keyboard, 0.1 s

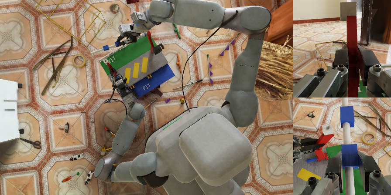R -145 974 327, -69 68 -25, -34 0 94, 20. L -205 1093 231, -51 -2 86, 86 1 51, 12. Camera 1533, 0 100 5, 100 0 0

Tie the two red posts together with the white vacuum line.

R> d2 f9 s4 q2 x20 L> x2
